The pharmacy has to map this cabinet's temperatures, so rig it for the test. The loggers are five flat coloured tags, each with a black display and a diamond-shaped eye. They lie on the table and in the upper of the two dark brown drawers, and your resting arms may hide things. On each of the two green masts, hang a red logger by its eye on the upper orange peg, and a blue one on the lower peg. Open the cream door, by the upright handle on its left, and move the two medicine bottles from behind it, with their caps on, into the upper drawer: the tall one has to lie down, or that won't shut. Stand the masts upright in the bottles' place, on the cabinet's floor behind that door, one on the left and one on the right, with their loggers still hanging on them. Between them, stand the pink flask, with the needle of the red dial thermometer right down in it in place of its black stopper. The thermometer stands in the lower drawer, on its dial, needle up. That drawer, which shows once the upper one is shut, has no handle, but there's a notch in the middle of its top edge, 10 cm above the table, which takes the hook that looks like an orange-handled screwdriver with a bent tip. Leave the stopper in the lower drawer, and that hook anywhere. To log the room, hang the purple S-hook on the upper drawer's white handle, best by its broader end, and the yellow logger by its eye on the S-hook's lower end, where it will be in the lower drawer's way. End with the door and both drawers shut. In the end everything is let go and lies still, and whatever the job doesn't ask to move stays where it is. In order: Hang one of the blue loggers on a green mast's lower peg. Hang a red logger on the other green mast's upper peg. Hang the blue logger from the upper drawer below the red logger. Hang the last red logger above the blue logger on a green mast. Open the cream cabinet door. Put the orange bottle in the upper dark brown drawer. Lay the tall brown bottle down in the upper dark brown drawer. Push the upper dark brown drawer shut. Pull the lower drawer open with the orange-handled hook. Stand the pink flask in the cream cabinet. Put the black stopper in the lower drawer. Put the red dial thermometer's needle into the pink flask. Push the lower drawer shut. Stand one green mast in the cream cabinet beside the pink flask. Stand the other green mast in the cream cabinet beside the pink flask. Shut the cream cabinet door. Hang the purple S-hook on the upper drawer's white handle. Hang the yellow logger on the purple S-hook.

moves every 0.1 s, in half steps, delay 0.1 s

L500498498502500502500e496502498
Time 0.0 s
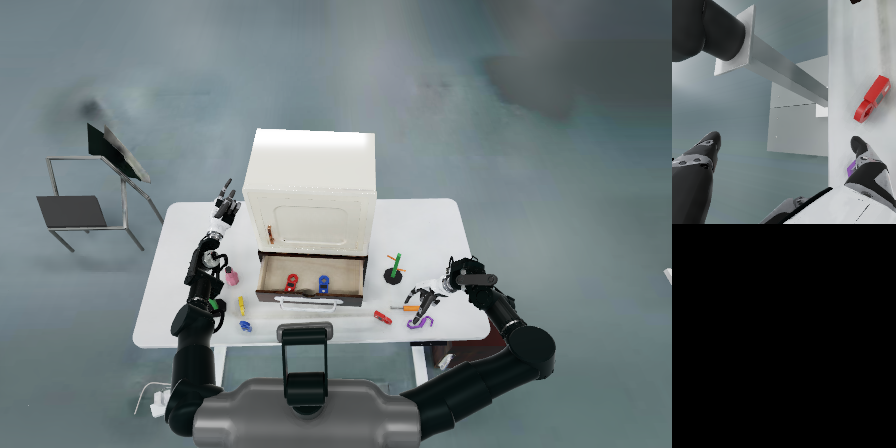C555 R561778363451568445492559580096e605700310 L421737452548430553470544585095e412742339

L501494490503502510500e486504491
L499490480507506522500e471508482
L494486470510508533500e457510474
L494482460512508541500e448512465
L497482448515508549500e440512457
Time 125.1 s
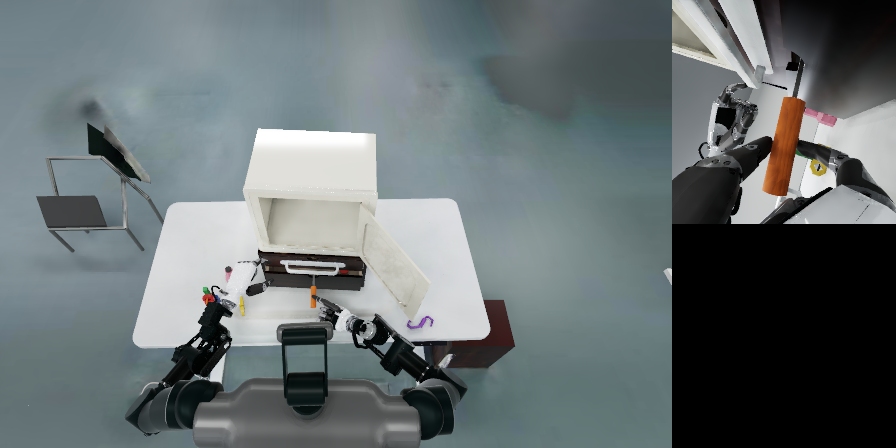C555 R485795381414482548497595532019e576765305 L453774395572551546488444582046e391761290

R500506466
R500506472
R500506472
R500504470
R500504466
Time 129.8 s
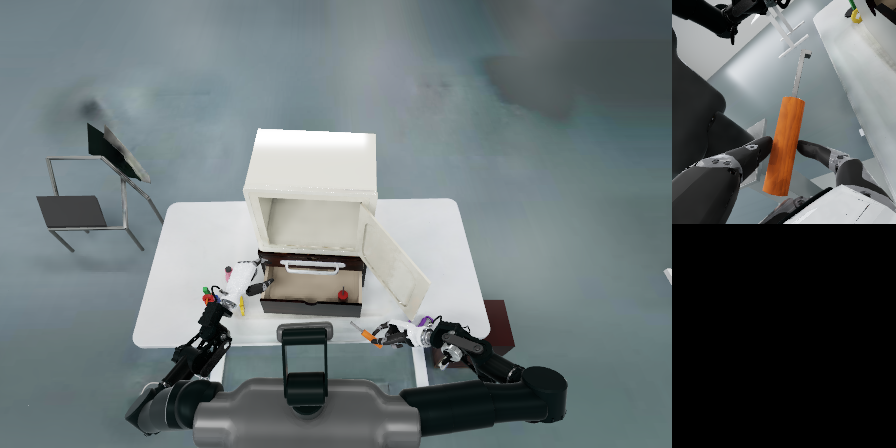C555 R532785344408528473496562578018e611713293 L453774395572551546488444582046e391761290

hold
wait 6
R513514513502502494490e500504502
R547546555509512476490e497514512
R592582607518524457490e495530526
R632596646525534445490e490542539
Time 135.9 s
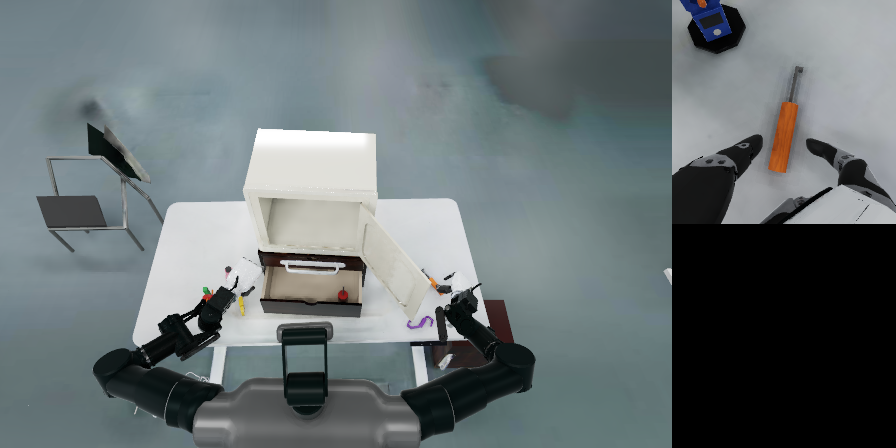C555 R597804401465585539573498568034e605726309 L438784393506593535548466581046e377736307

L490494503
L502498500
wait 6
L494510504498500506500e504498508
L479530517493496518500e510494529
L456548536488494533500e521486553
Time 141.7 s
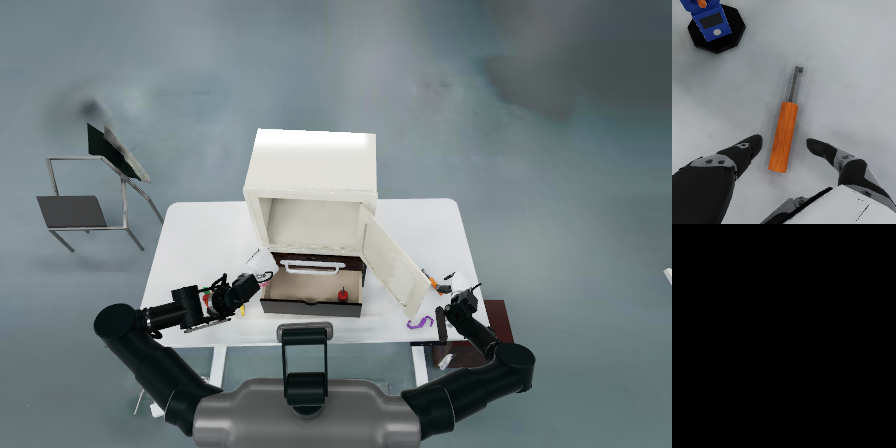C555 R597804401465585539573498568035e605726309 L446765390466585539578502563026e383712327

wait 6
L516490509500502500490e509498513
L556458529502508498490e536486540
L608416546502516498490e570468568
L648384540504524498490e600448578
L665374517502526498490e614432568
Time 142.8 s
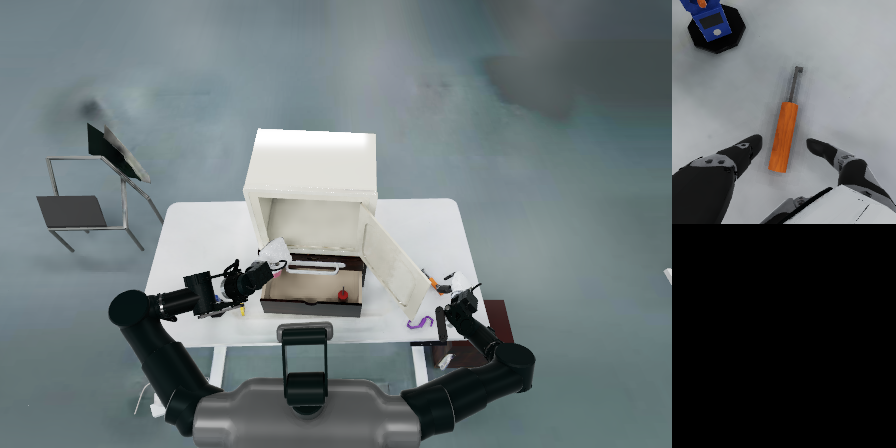C555 R597804401465585539573498568035e605726309 L460754395469586541582502557026e392708334

L647390492500524500490e608432546
L599424485502516502490e575452524
L542466492502506502490e534480508
L510492499
hold
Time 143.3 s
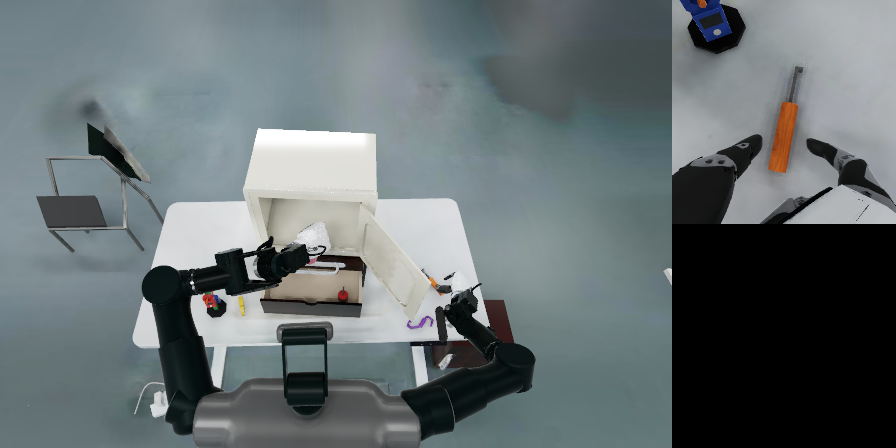C555 R597804401465585539573498568035e605726309 L485736394474585546589503545026e410697343

hold
hold
L499500510
L499500516
L500498530500500498490
L502498542e506468492
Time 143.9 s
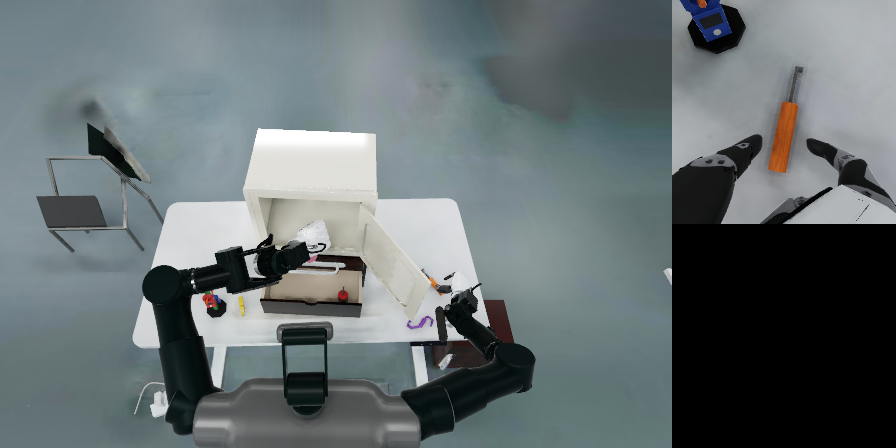C555 R597804401465585539573498568035e605726309 L485736396475585545589503545026e411697343

L499498554498500498490e512466493
L495492562
L496494564500498498490
L501500560
L501508554500498498490
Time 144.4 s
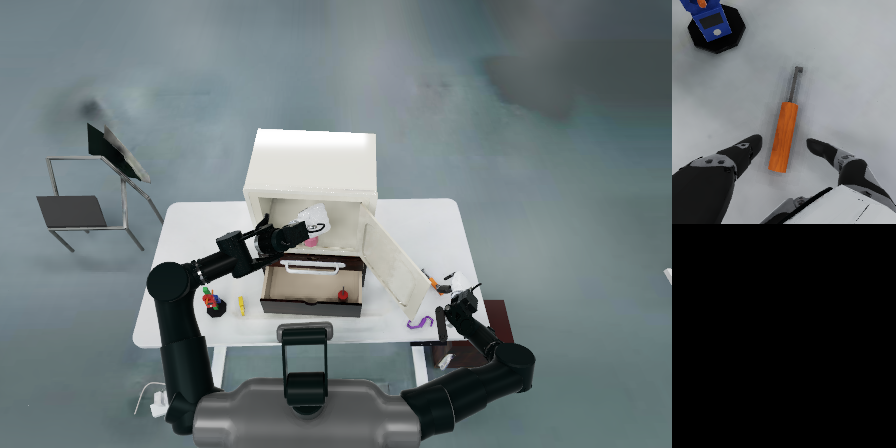C555 R597804401465585539573498568035e605726309 L485735411476586545589501545026e415693343

L501516546
L500532532498500498490
L499540522
L497544512
L498542506
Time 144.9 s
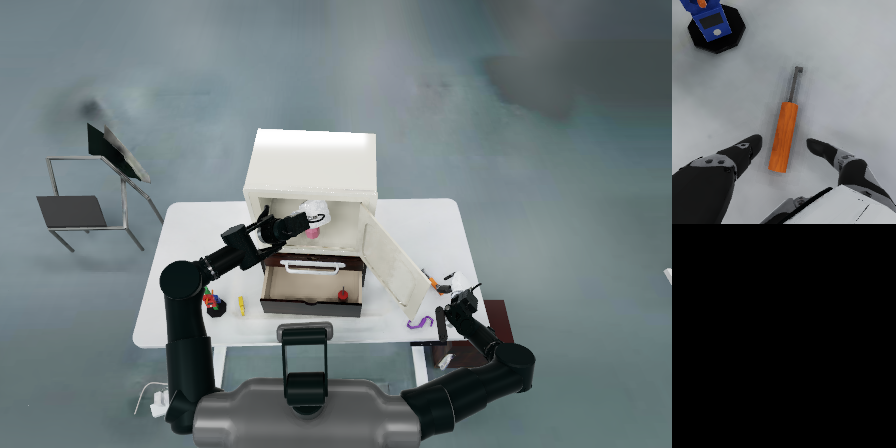C555 R597804401465585539573498568035e605726309 L486741420478587544589500545026e419696345

L500536502
L500530498
L500520498
L500514498
L500508500500500500526
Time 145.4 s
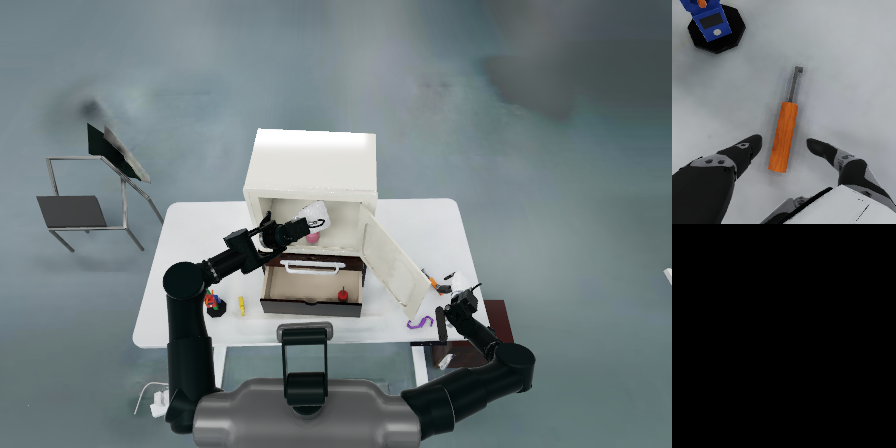C555 R597804401465585539573498568035e605726309 L485747420478587544589500545026e419699346

L500506498500500500526
L500504498500500500516
L500504498500502500505
hold
L498504500
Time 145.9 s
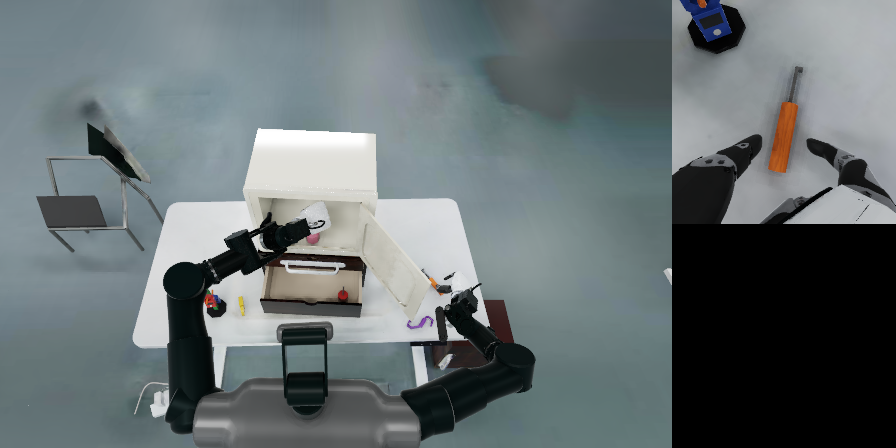C555 R597804401465585539573498568035e605726309 L486747420478587545589499545040e419700346

L496504500
L496492498
L498482496
L502460494
L502448492
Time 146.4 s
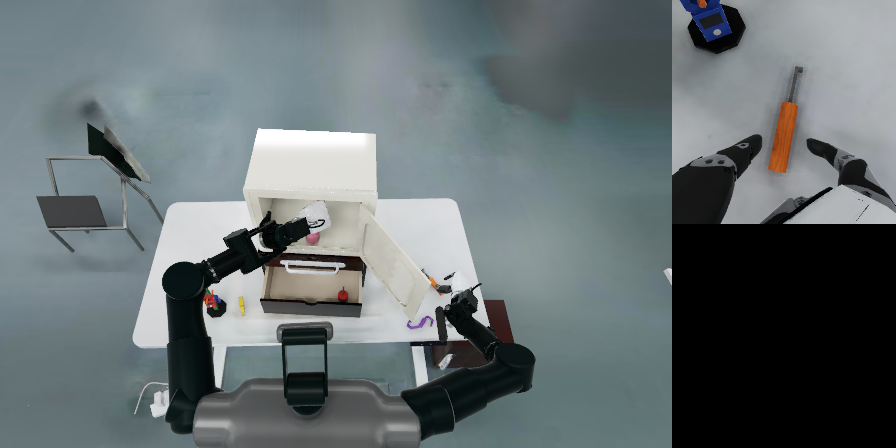C555 R597804401465585539573498568035e605726309 L486745419478587544589500545040e419698346

L502454494
L500466498
L498482500
L496492502
L496500500
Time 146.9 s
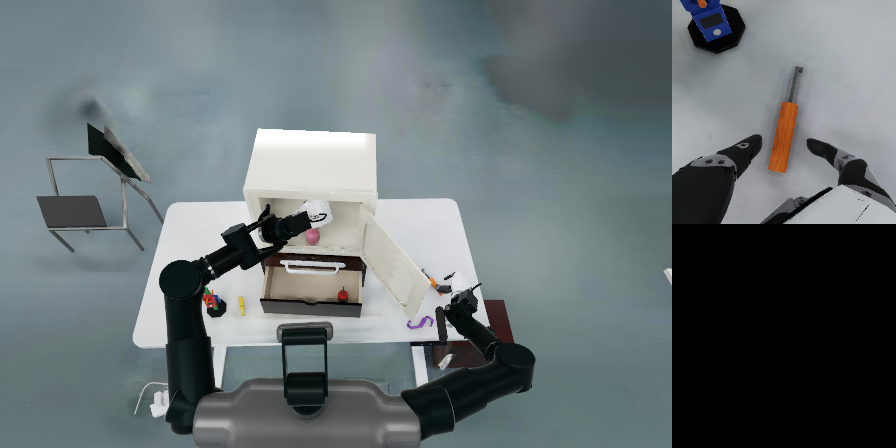C555 R597804401465585539573498568035e605726309 L487737418478587545590500544040e419694345

hold
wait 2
L498498500508498506500e500504502
L500488500527498518500e500514504
L508484496533502518500e500518506
L512494493516504507500e500510504
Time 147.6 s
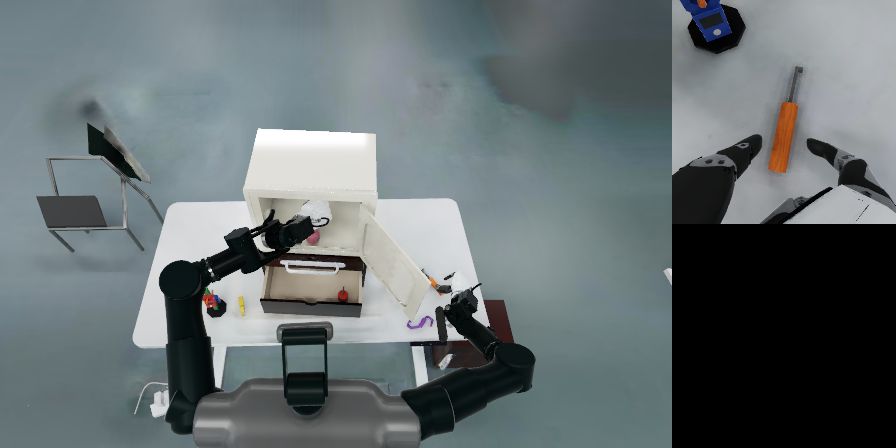C555 R597804401465585539573498568035e605726309 L486734419471578555589501546040e419695345

L504502496
hold
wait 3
L500512502500500500496
L498520504
L494536508
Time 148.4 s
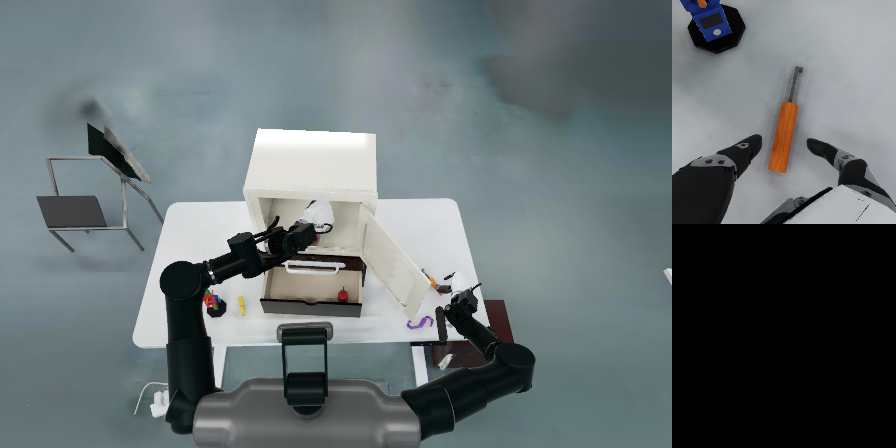C555 R597804401465585539573498568035e605726309 L487735419470575559589500545040e419697346

L493548510
L494544508e504504502
L498532504e506496500
L498508504502500502460
L500500502500500502460
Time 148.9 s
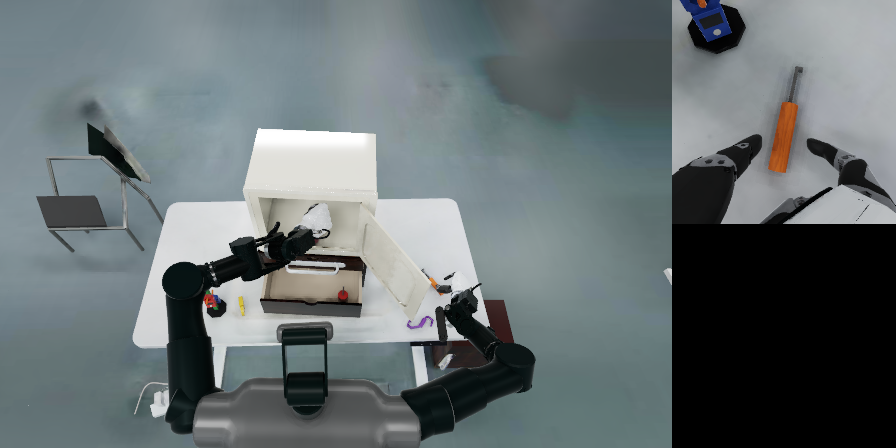C555 R597804401465585539573498568035e605726309 L485744420470576558589500545030e418699346

L502500500500500502486
L502500500500500500486
L500500500500500500486
L500486502
L500474502
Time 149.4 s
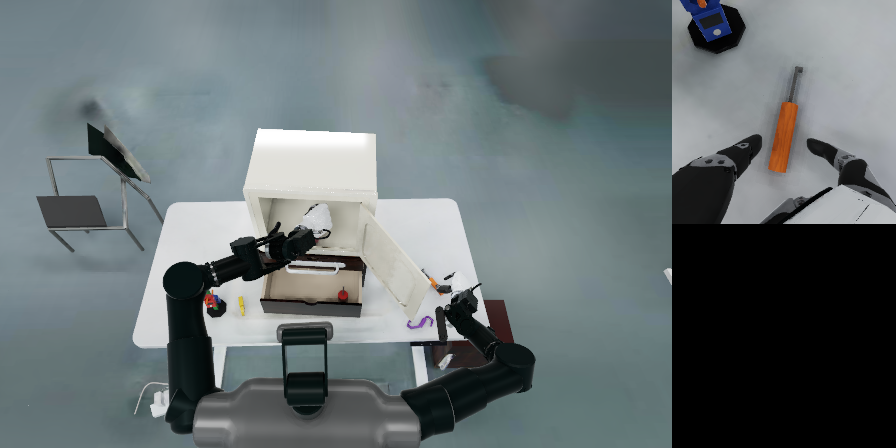C555 R597804401465585539573498568035e605726309 L486744420470576558589501545019e419698346

L500452502
L498440502
L498444504
L498458504
L498478502
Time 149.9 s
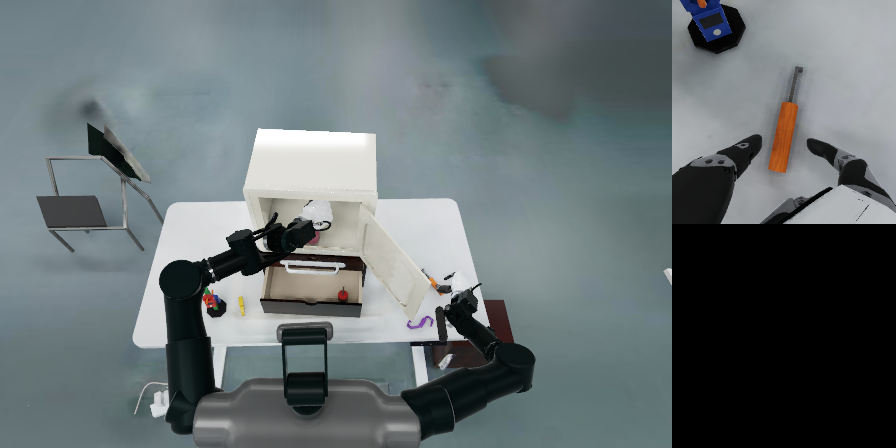C555 R597804401465585539573498568035e605726309 L486733420470576558589501545019e419693345

L498488502
L498496502
L498496502
L498496502
L498496502
L498496502
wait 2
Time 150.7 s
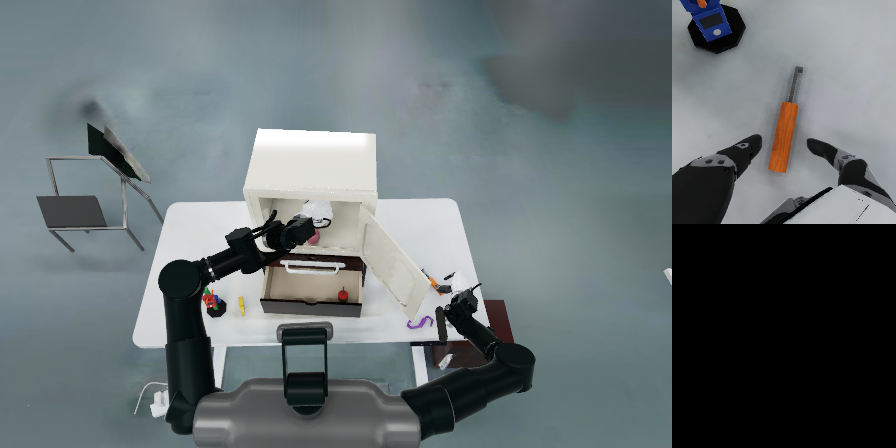C555 R597804401465585539573498568035e605726309 L486731420470575558589501545019e419693345

hold
L508530470486508499490e490510501
L519580409462522498490e472528502
L520590391458526500490e466534502
L507548440478514501490e482520501
L499512486
hold
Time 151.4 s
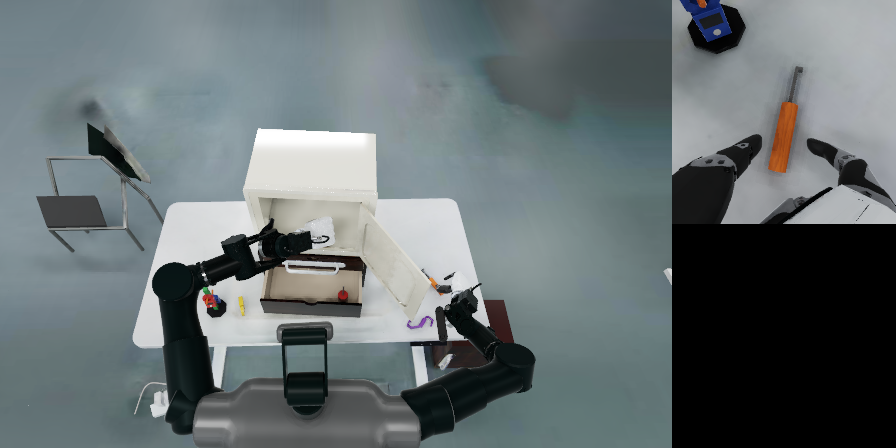C555 R597804401465585539573498568035e605726309 L489744405477587544594509532019e415697345

hold
hold
hold
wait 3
L509546474490512501490e496518504
L523644409466536504490e489556509
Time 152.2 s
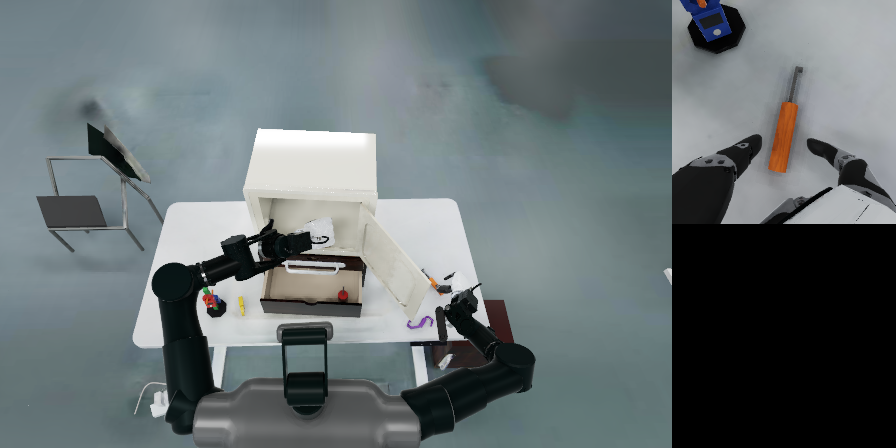C555 R597804401465585539573498568035e605726309 L489745404478587543595509530019e414698345

L523710343444556505490e483586509
L510670348450548505490e486576505
L502576424478522503490e494536502
L503516482496504500490
hold
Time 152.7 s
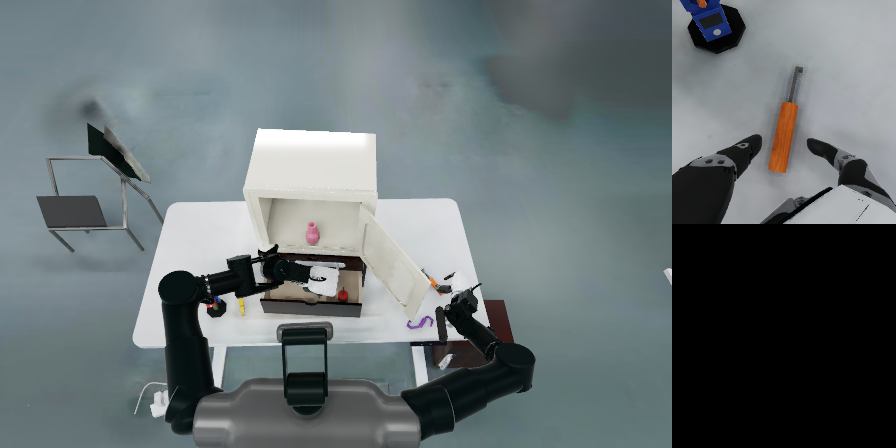C555 R597804401465585539573498568035e605726309 L492777378485597521599516496019e412711346

hold
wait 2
L500508500
L500514502
L498528506
L497538510
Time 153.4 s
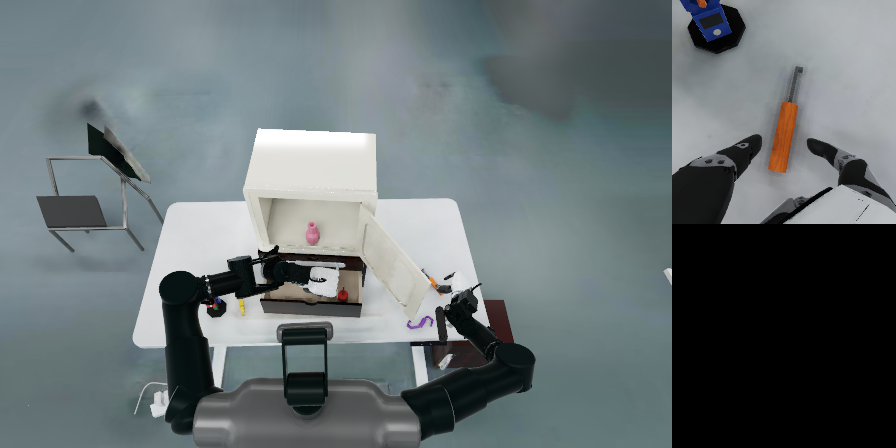C555 R597804401465585539573498568035e605726309 L492779378486597521599516496019e412712346

L496542508e510502503
L496542508e512498503
L495532512
L498528508
L498528508
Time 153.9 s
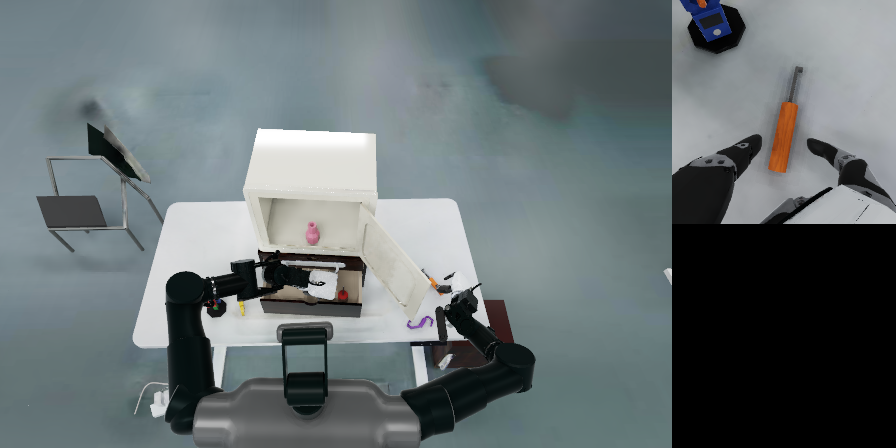C555 R597804401465585539573498568035e605726309 L492788380486597521599516496019e414714347

L498530508
L498530508
L498528506e512502503
L498528506e512498503
L497526510
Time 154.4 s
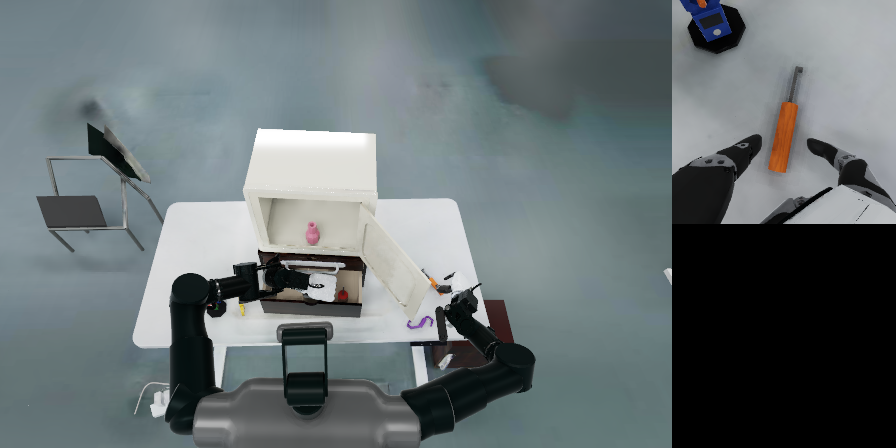C555 R597804401465585539573498568035e605726309 L491796382486597521599516496019e416717347

L498522508
L496522506
L498516504
L498512504
L500506502500500500516
